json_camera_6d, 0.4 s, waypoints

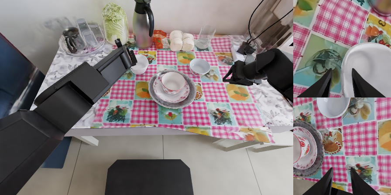R 337 -71 537, -22 19 96, 96 23 17, 30. L -99 -183 716, 4 -2 100, 93 -37 -4, 34. Base. Camera 591, 1 -50 -87
{"right": {"position": [0.337, -0.071, 0.537], "rotation": [0.189, -0.954, 0.233, 0.957, 0.232, 0.172], "gripper": 0.030}, "left": {"position": [-0.099, -0.183, 0.716], "rotation": [-0.375, -0.927, -0.004, 0.926, -0.374, -0.041], "gripper": 0.034}, "base": [0.000, 0.000, 0.000]}

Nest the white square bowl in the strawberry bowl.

{"right": {"position": [0.337, -0.071, 0.537], "rotation": [0.190, -0.954, 0.233, 0.958, 0.233, 0.170], "gripper": 0.031}, "left": {"position": [-0.098, -0.182, 0.716], "rotation": [-0.375, -0.927, -0.004, 0.926, -0.374, -0.041], "gripper": 0.000}, "base": [0.000, 0.000, 0.000]}
